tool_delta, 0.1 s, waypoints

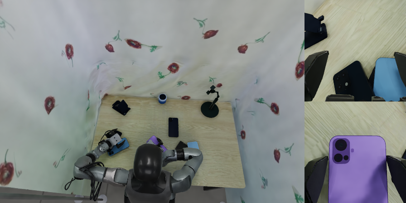R 23 1127 325, -27 62 74, 73 -37 58, 71. L -189 1122 371, 53 52 67, 57 36 -73, 81. Camera 1206, 1 87 48, 100 -1 0

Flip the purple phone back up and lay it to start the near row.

R495499514492483524459 L478492495500484478501
